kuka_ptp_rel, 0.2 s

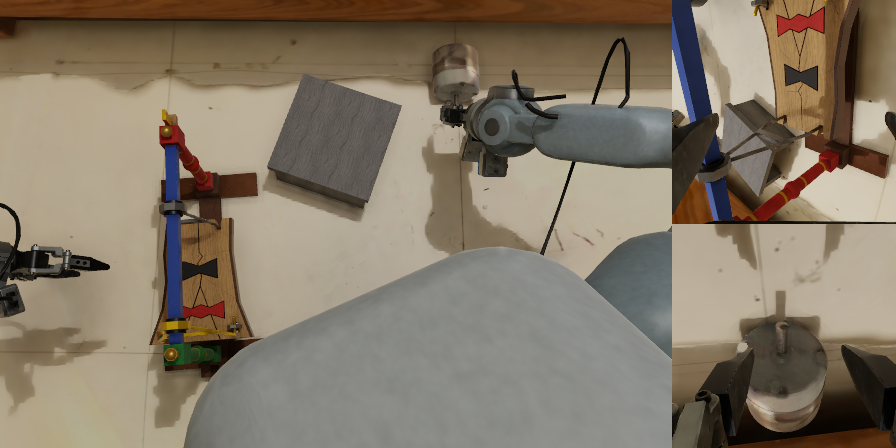R joints -27 26 -55 90 -69 -1 -35, 426 -404 101, 46 -12 -88, 39 92 7, 59. L joints -43 -48 145 -72 73 -26 -66, 361 306 290, -29 -62 -73, 28 67 -69, 100. Camera 93 13 1203, 20 -9 -98, -41 -91 0

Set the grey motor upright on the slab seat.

R: PTP_REL {A1 0.32, A2 1.68, A3 -0.09, A4 -2.00, A5 -0.38, A6 -0.11, A7 -1.45}
R: GRIP(59.2)
L: GRIP(101.2)
